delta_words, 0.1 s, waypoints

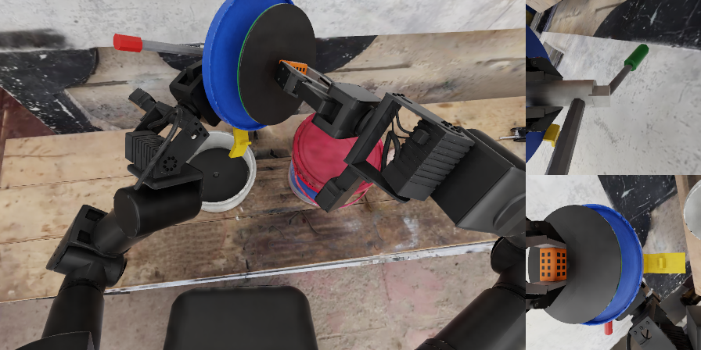R 68 391 290, -63 27 73, -70 -60 -39, 42. L -18 447 364, 58 -4 81, -40 -88 24, 30. Camera 865, 5 94 33, 100 -5 0

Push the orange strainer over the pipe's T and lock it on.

R right 2 down 4 away 2 tipaway 22 ccw 15 tipright 17 close 12 L right 0 tipaway 0 close 30
